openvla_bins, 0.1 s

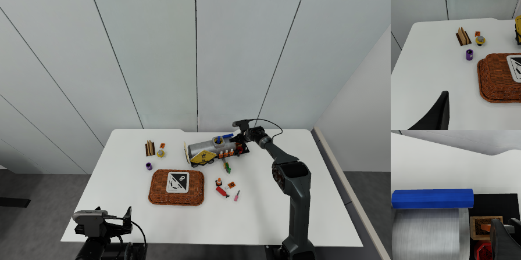R 253 49 1020, -10 15 98, 97 -20 13, 9. L -278 276 612, -2 -34 94, 100 1 2, 100. Camera 955, -2 -63 -77

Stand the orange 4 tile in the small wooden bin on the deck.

128 129 129 128 128 128 0 128 128 128 128 128 128 255
